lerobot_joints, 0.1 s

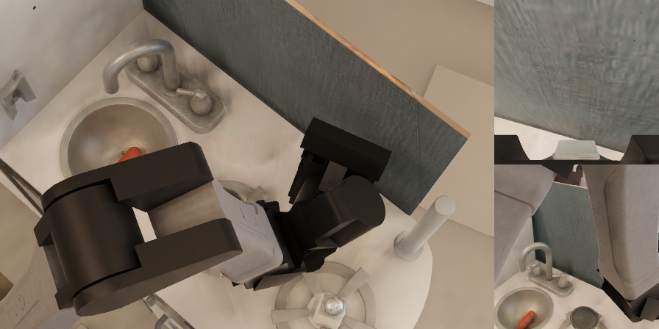R joints -29 121 47 34 -37 -25, 413 -132 80, 83 22 -51, 24 -97 -2, 34. Camera 96 -246 1054, 25 20 -95, 63 -78 0
{"j1.pos": -29.2, "j2.pos": 120.7, "j3.pos": 46.9, "j4.pos": 34.0, "j5.pos": -36.6, "j6.pos": -24.9, "grip.pos": 46}

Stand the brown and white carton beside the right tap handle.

{"j1.pos": -20.0, "j2.pos": 112.6, "j3.pos": 37.5, "j4.pos": 39.7, "j5.pos": -30.1, "j6.pos": -18.8, "grip.pos": 38}
